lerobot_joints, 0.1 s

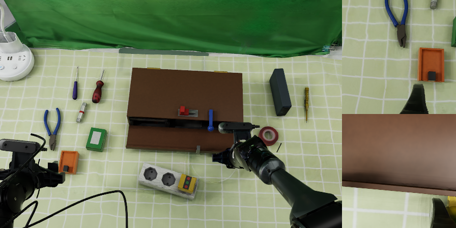R joints 27 107 -61 -9 35 28, 346 -148 23, 22 2 -97, 11 -99 1, 17. L joints 12 55 -40 -10 45 19, 246 331 175, 57 0 -82, 1 -100 0, 57. Camera 11 9 1027, 42 3 -91, 7 -100 0
{"right_j1.pos": 27.0, "right_j2.pos": 107.5, "right_j3.pos": -61.3, "right_j4.pos": -9.1, "right_j5.pos": 34.6, "right_j6.pos": 28.1, "right_grip.pos": 17, "left_j1.pos": 11.9, "left_j2.pos": 54.8, "left_j3.pos": -39.7, "left_j4.pos": -10.1, "left_j5.pos": 44.7, "left_j6.pos": 18.6, "left_grip.pos": 57}

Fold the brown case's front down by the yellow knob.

{"right_j1.pos": 26.6, "right_j2.pos": 108.2, "right_j3.pos": -61.5, "right_j4.pos": -7.4, "right_j5.pos": 34.7, "right_j6.pos": 26.5, "right_grip.pos": 38, "left_j1.pos": 11.9, "left_j2.pos": 54.8, "left_j3.pos": -39.7, "left_j4.pos": -10.1, "left_j5.pos": 44.7, "left_j6.pos": 18.6, "left_grip.pos": 58}
